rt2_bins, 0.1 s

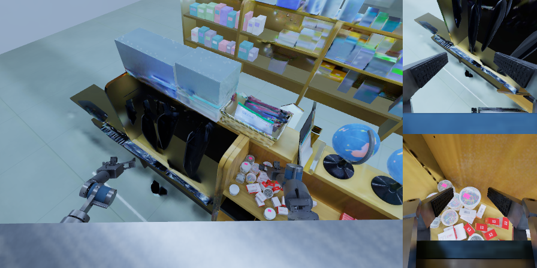R 575 -383 141, 69 -11 -72, -17 -99 0, 75. L 570 399 220, 73 1 -68, 2 -100 0, 92. Base. Camera 51 -3 1103, 61 0 -79, -1 -100 -1

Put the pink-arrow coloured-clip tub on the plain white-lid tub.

0 128 127 128 128 128 127 45 127 128 125 128 128 128 4 128 128 128
